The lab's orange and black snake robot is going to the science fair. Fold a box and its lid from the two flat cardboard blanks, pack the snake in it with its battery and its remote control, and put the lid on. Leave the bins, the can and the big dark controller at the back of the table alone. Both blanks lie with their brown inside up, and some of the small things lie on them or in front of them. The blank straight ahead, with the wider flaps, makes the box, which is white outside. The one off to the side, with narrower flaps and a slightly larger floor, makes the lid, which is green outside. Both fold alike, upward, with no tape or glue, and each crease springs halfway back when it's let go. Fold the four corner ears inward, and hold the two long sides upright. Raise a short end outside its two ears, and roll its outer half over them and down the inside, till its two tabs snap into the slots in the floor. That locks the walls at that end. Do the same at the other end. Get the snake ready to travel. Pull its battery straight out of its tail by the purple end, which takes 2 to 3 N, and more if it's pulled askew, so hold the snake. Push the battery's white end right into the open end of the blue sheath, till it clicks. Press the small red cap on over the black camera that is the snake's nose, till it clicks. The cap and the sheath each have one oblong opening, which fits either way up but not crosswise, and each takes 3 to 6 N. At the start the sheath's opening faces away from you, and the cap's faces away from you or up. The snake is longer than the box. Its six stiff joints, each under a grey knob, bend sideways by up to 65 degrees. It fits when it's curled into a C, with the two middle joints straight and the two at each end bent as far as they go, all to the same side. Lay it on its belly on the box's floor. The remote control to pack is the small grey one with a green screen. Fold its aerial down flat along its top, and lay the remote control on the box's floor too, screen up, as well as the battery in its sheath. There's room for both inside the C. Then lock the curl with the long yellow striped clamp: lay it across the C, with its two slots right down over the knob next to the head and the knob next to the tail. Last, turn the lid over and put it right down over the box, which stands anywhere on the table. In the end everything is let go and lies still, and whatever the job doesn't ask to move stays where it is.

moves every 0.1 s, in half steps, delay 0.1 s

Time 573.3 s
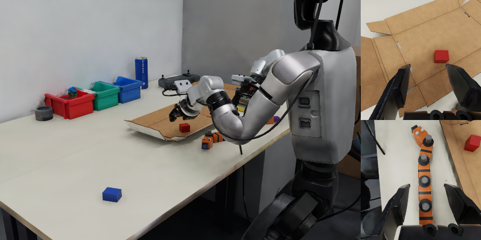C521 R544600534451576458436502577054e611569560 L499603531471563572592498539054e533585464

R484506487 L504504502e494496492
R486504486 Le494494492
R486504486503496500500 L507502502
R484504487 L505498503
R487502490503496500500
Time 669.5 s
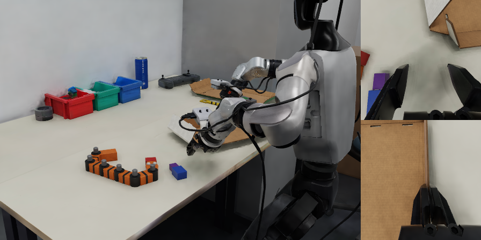C521 R530609556446578469454503589002e600569559 L513611487476573564593499537060e546563420

L503502497
hold
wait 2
L513510513497516503500
L523518525497532505500
L524524535495538509513
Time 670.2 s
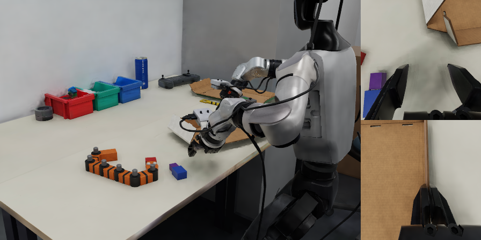C521 R530609556446578469454503589002e600569559 L515612487479574564595499532060e545563420

L520528536495536509513
L505522535495522507516
L494516531498510504510
L488506526498502494505
L485500526498500486500
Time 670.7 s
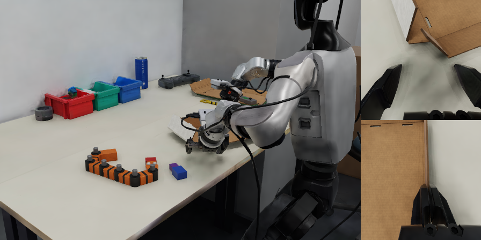C521 R530609556446578469454503589002e600569559 L516615496488574566599504514081e539566425

L487492524501500470500
L490490522505500459500
L486486527508498460500
L482484531507498465500
R500500497 L481488534507498474500
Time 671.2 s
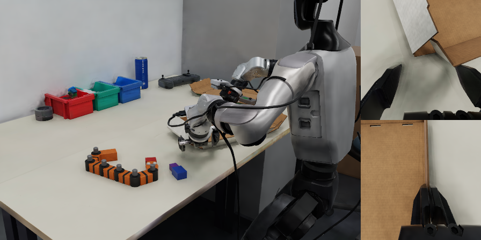C521 R529609557445578470454502589002e600569559 L513613501505574568597481513081e532568432

L480492532505498481500
L483496533504500486500
L487496532502502490500
L499496530503506495500
L512496527503510495500
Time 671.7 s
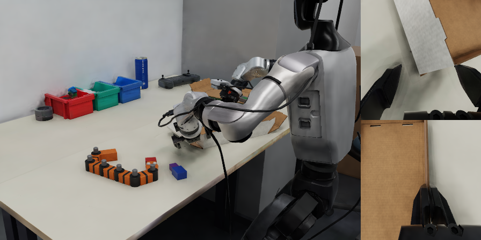C521 R530609557446578470454502589002e600569559 L511612507516571569593467512081e528569439

L518490524502510506500
L518486524501508520500
L522480526499508530494
L523478528500506531494
L526476528502504530500
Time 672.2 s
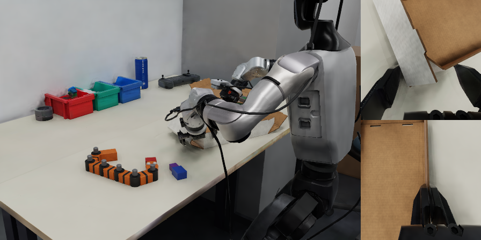C521 R530609557446578469454503589002e600569559 L515612510514574566597475508078e527570441

L530478530505504527500
L526480528506506516500
L525482526506506510500
L521484525505506509500
L521484525506508510500
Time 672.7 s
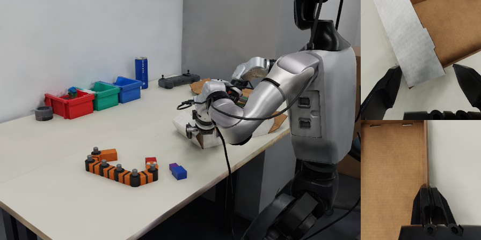C521 R530609557446578470454502589002e600569559 L519611513502577564599491507076e528572442

L515484521506506508500
L515484521507506505495
L516484523507506502495
L518484524507506502500
L515486524507506502500
